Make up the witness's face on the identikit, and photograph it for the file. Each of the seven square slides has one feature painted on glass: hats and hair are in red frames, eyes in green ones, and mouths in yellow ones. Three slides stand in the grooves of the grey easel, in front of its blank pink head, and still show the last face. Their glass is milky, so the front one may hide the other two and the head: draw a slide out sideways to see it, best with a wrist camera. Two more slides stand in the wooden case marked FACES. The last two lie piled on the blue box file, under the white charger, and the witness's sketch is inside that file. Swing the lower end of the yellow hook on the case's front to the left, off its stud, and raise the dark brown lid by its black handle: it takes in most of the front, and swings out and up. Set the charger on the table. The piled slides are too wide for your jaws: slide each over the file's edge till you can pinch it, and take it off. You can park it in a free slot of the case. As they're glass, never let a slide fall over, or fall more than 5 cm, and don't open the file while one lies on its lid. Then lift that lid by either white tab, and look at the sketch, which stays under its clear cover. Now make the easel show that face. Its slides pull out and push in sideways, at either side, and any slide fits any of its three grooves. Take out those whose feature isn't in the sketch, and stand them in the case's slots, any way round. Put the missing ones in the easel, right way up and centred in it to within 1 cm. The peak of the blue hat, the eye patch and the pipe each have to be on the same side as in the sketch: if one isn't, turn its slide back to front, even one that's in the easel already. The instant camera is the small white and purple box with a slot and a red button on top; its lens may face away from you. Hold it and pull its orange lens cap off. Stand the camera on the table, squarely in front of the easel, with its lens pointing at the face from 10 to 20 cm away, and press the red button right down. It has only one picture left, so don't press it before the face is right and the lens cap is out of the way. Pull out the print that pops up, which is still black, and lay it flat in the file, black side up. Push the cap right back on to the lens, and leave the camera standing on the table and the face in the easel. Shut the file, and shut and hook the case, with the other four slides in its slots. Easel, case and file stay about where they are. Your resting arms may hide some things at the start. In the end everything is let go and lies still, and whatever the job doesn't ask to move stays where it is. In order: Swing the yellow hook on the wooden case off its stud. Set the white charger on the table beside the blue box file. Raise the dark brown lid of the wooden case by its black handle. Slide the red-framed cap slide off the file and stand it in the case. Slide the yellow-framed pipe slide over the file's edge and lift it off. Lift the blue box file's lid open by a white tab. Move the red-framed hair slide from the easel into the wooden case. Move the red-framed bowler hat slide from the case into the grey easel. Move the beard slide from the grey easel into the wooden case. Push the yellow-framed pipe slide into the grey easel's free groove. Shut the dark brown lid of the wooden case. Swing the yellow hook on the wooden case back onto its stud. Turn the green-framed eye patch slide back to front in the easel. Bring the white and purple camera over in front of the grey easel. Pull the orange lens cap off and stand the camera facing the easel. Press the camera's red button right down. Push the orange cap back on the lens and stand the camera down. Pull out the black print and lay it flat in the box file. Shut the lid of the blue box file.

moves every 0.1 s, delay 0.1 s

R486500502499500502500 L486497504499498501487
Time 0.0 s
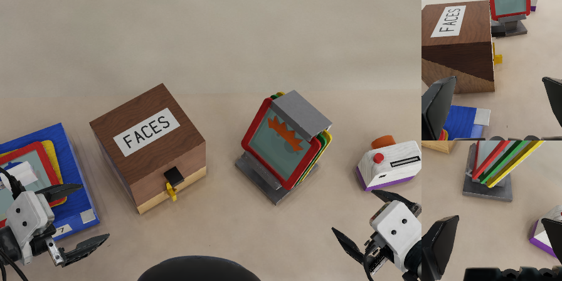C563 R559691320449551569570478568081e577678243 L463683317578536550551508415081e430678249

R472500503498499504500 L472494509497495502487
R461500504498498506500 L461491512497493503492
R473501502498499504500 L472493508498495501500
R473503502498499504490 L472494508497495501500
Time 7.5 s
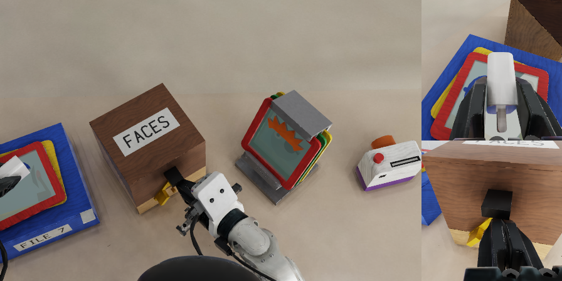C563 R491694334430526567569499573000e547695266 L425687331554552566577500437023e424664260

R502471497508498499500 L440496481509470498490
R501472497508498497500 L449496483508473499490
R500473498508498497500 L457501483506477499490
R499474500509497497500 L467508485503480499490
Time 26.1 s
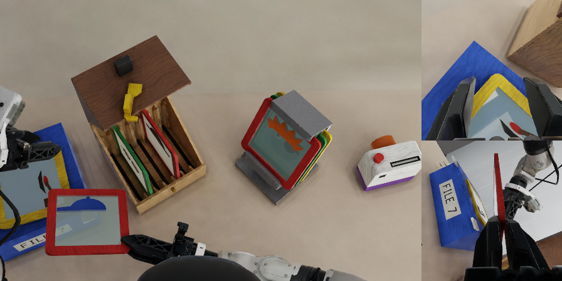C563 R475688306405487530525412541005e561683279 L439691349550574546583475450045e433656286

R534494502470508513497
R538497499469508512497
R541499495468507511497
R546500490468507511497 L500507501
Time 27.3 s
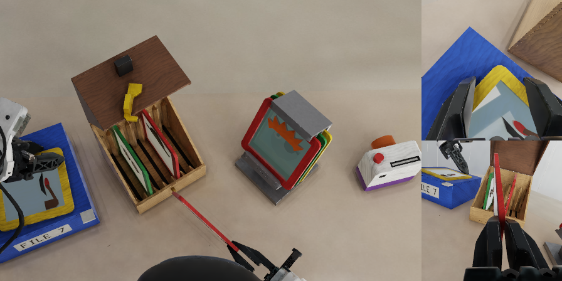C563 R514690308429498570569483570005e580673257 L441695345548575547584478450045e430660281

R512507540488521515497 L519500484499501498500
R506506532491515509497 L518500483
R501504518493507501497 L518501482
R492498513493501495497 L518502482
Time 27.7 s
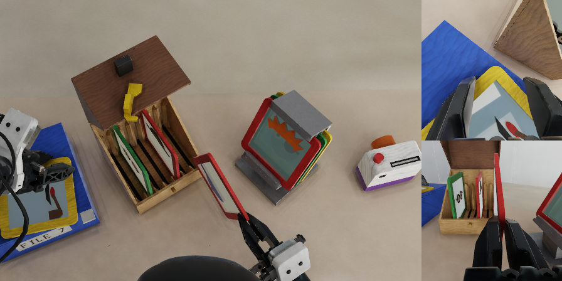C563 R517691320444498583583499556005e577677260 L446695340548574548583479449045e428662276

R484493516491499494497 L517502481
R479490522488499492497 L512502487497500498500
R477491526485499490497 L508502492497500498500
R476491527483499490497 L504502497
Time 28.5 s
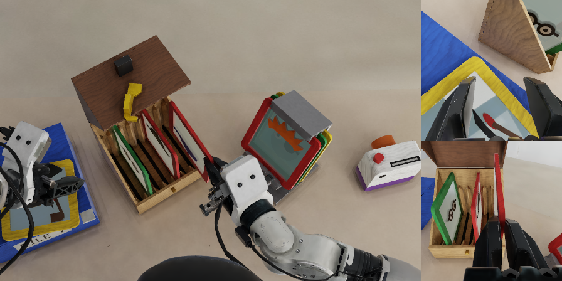C563 R501680339446531578582499557005e570669282 L450694336548574546583478449045e427663273

R500503510493502496497 L501502498
R503504504 L501502498
R501499503 L501502498
R500498503 L501502498
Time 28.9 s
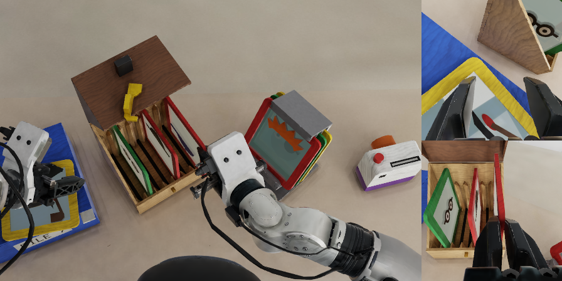C563 R501681341448539576583501556005e567667287 L450694336548574546583477449045e427663274

R500497502 L501502498
R500498502 L501502499
R500498501
R500498501
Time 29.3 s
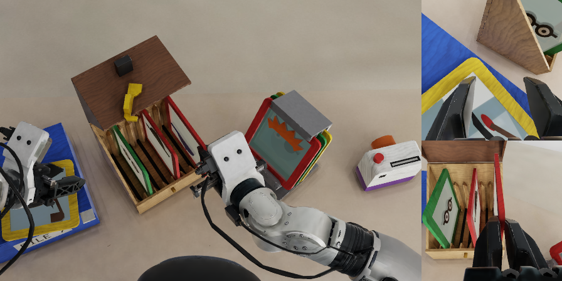C563 R501681341448539576583501556005e567667287 L450694336549574546583477449045e427663274

R500498501
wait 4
R496500505 L499495500
R492501510 L498488502
R491502513 L489490514
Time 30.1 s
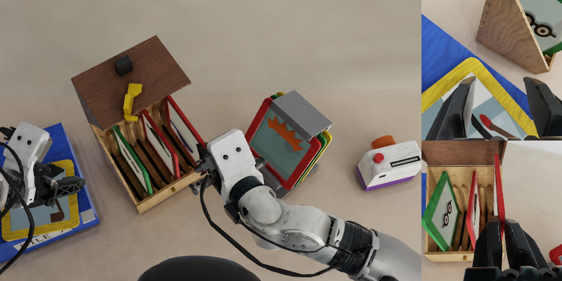C563 R500680343448537577583501556005e566667288 L451694335550575544582474450045e428662275

R492504513499500500497 L477492528
R495505509 L474495528504498503500
R498505504 L480499515503498503500
R499504500 L490499506502499502500
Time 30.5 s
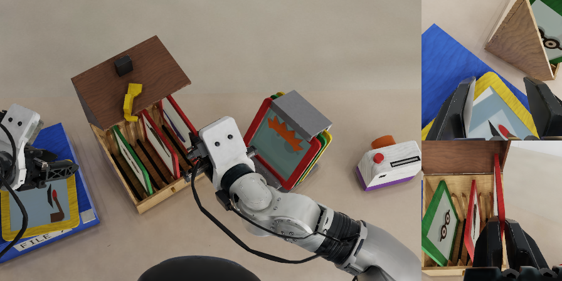C563 R498680347447537577583502556005e563667290 L446694341551575543583472451045e429660279

R499509499 L495501506504500502500
R499515499 L496506507504500502500
R500520500 L496503507505500502500
R500521500 L496501504503499502500
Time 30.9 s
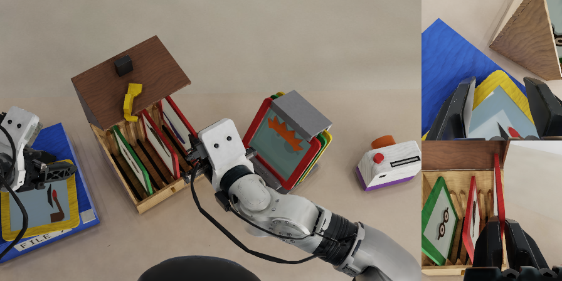C563 R497684347448537577583501556005e562669290 L446695342551574544582473450045e429661279

R500521500 L500501498502499503500
R499521499 L503501493501499503500
R499515499 L506500489
R500508499 L507500487
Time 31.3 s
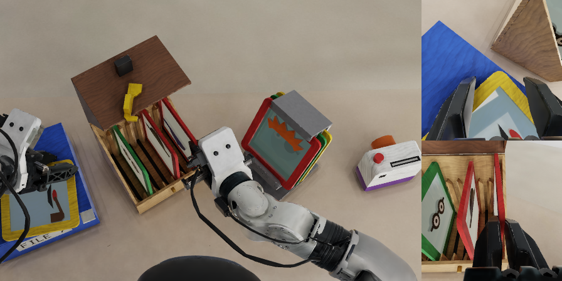C563 R497689347448537577583501556005e562672288 L447696341549574547583477449045e428662277

R500504499 L506500488
R500504498 L504500492
R500504498499500499514 L503500493
R500504498499500499509 L503501492
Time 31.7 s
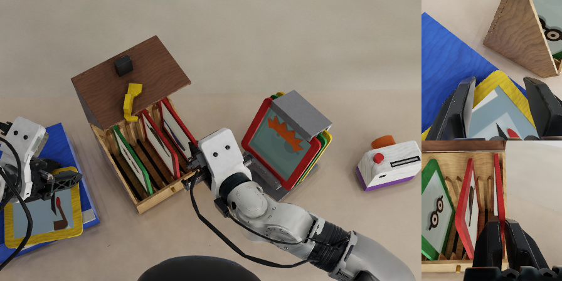C563 R497690348448537577583501556007e561672288 L448695338549574547583477449045e427663275

R500503498499499499505 L504501491
R499503498 L504501491
R500502498 L503501493
L501501495
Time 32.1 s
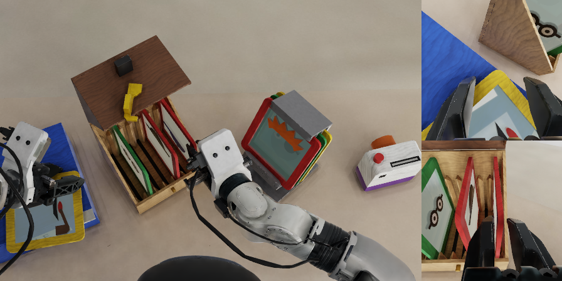C563 R497690347448537576583501556013e561672288 L450695336549574547583477449045e427663273

L501501497
L500501498
L500501498
L500502498
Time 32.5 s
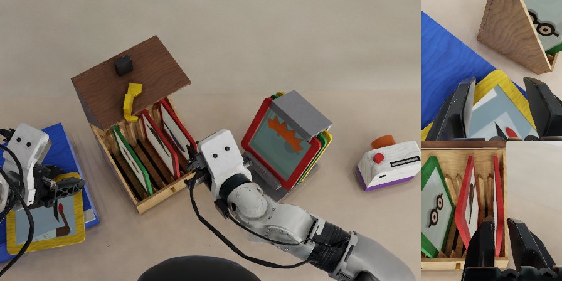C563 R497690347448538576583501556013e562672288 L450695335549574547583477450045e427664273

L500501498
hold
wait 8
R511497484 L494487500502501499489
R522494467 L489472500504501498489
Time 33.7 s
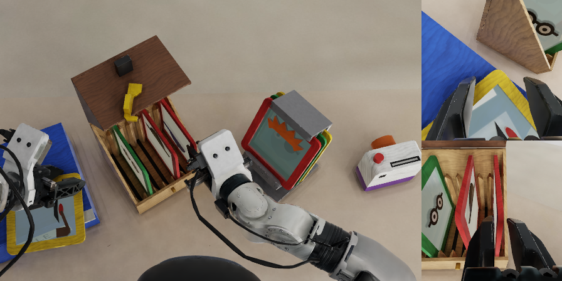C563 R499691346448538576583501556013e564672286 L450695334550574545583475449041e426663272

R516492466506497499500 L485475499509501497493
R500491473511492499500 L484479501515501497500
R490493485516490497500 L482485498521501496488
R488499489518490495500 L479482497527501495488
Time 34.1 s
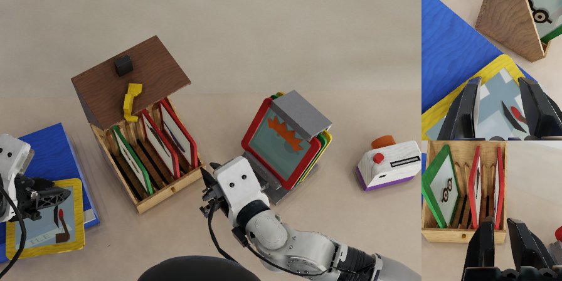C563 R502689336445533576579493561013e569673281 L445694329555569547581471449029e425663263

R481501489522487493500 L472482486534499496482
R476503487526484492500 L467483477538496497488
R473505485529483490500 L467481464536493501493
R472507484530482490500 L470479458533493504500
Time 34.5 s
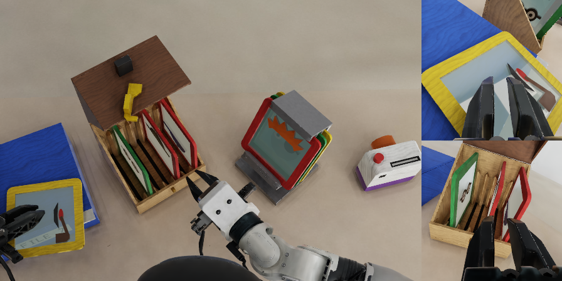C563 R495690332434518573566468567013e568675281 L436695317559543569581477446012e429671245

R471507482529482490500 L476480455529493506488
R471508480529481490500 L481481456526493507489
R471507479529481490500 L483487463521493507500
R471508479529481490500 L485493469517493506500
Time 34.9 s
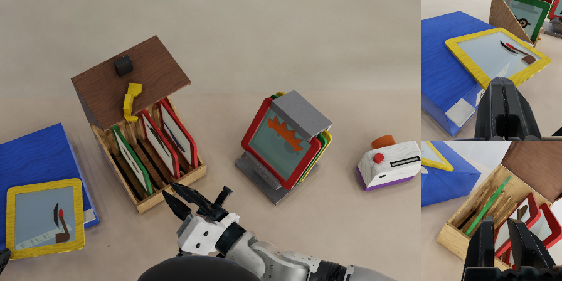C563 R485692327421504562546438563013e563678282 L429692300551522584586490450000e439678230

R473509478529481490513 L485501477514491505500
R474510478529480490513 L484509479513489504500
R475510478529480490508 L480521487513485503500
R476510479528480490500 L475531493514482503500
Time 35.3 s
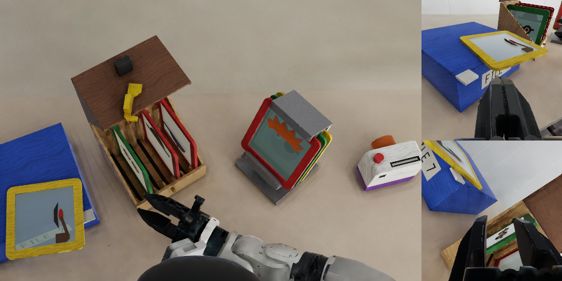C563 R476694321409496542524414544026e557678286 L424695293539507592592495461000e446683228

R476511479528481490500 L482523496509487503500
R476511480528481491500 L490511496503493505500e498500502
R477512482528481491500 L496501497500498505500e495493494
R477512483528481490500 L498497500501499504500
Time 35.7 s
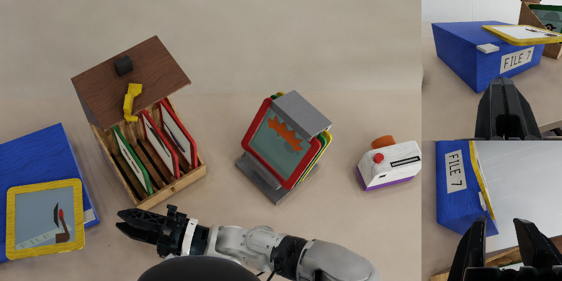C563 R467696315402497519506401515026e550677291 L420703292528501596596496472000e448687232

R486510489518488493500 L498495502502500504500
R495507494508494496500 L497495501501500504500
R500504497 L498496500501500504500
R499502497 L498498500
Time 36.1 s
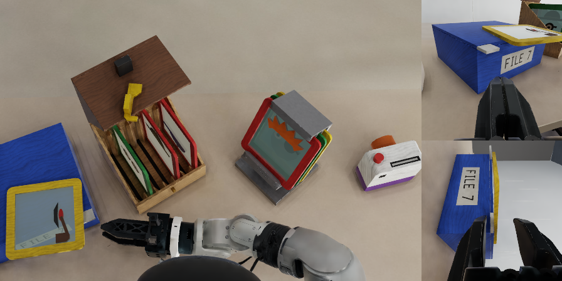C563 R463698312400501508499400500026e545675293 L420702292528500596596499472000e448687231

R499501498
R499501499
R499500499
hold
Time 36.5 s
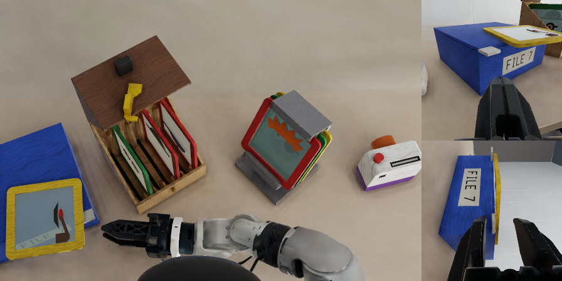C563 R463699312400501508499400500026e544675293 L420701292528500596596500472000e447686231

hold
hold
R489500498499501500500
R478499497499502501500
R472500501500503500500
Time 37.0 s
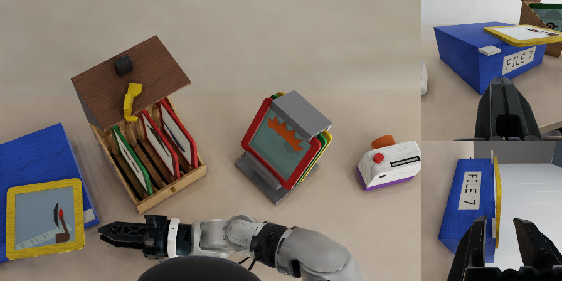C563 R459698310400501506499400501026e542675293 L420701292528500596596500472000e447686231

R476500506500504500500
R484501508500503500500
R493501509500503500500
R499500506
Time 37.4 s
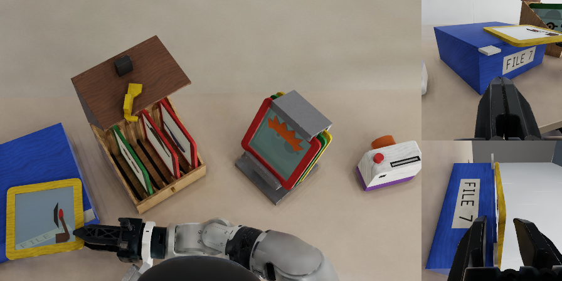C563 R452699311400501509499400500026e535676292 L420701292528500596596500472000e447686231

R500499503499501500474
R500498502499501501474
R501499503499501500488
R501500502
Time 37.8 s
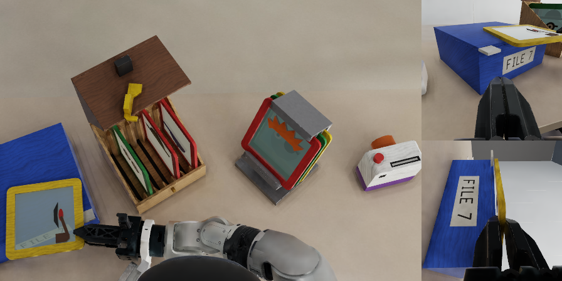C563 R452699311400501509499400501005e534676292 L420701292528500596596500472000e447686231

R500500502
hold
R508487501
R516475500
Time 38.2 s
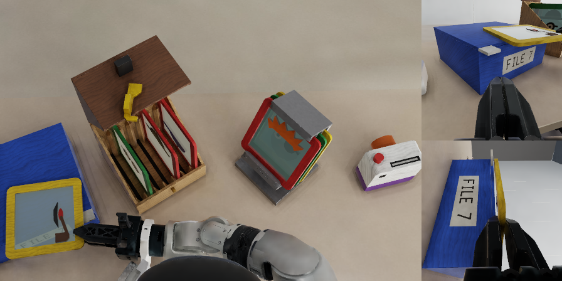C563 R453698312400502509498400501005e536676293 L420701292528500596596500472000e447686231

R512476497
R501483494500499503497
R497492496
R498495499
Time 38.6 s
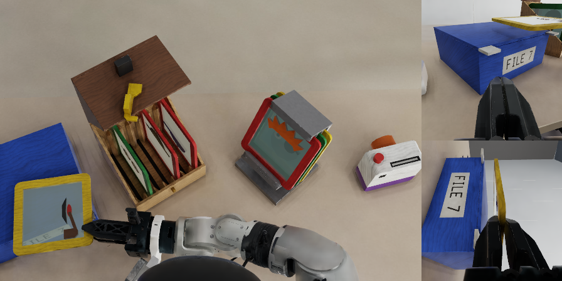C563 R457693312400503510497400501005e542674294 L420701292528500596596500472000e447686231

R499496499
R499496499
R499496499
R499498500
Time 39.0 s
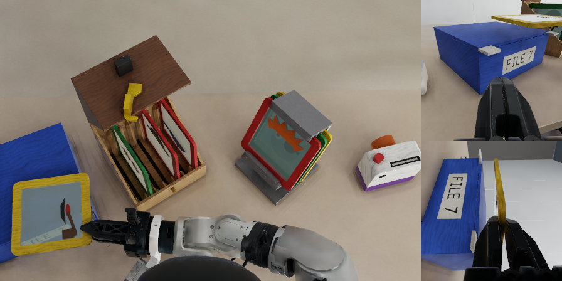C563 R456693311400502509498400501005e542674294 L420701292528500596596500472000e447686231

hold
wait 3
R520491494492498505497
R540482488484496509497
R552476479479494512497
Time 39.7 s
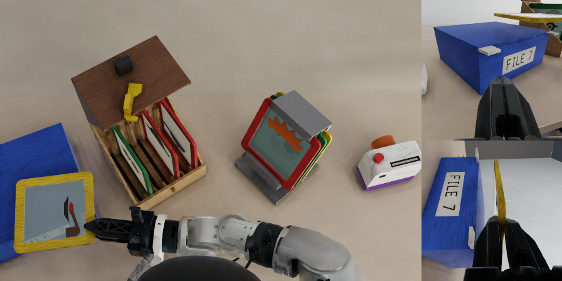C563 R463691311401498510502400508005e548674292 L420701292528500596596500472000e447686231

R551474473478493513497
R544474477482495512497 L500499511
R538475483485497511497 L499499523
R533478493488499509497 L500500530e490500511
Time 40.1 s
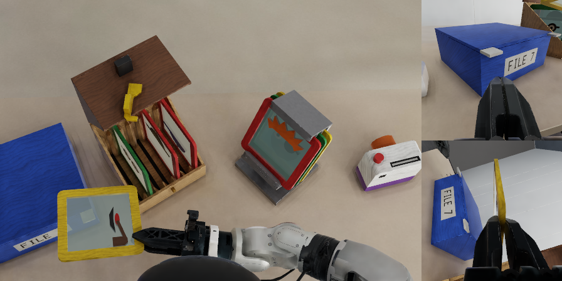C563 R480683305401487508515405529005e563672287 L419701296528499596596501472000e446687232

R532482499489501507497 L500502531e489500513
R535487512486504506497 L501502520
R539492522483507505497 L501501509
R527496518487506504497 L500484502501500505500
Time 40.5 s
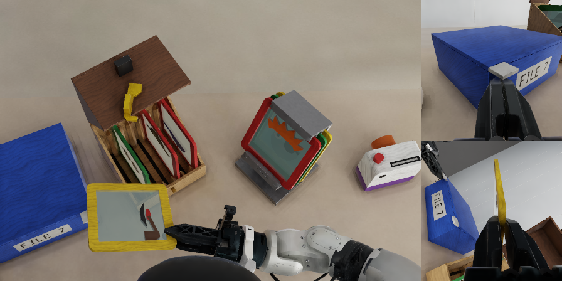C563 R492678308403481515523412541005e570670283 L419701303528500596596501472000e444686234

R514499509493503502497 L500466503502499512500
R504500501497500501497 L499452508504498518500
R503501501 L497448513506497521500
R502501501 L494449518506497522500
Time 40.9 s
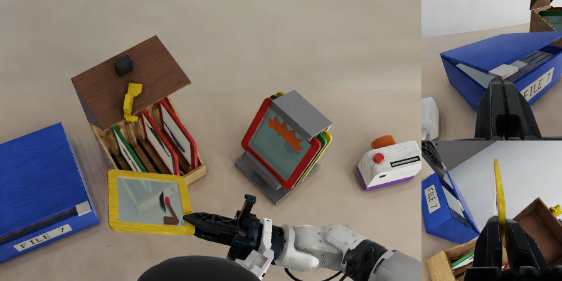C563 R495677310404480518526414545005e571668282 L419689305525502597595517475000e442682231

R502502500 L492451520506496523500
R502502500 L489454524505495522500
L487457525504495521500
L484460529501495515500
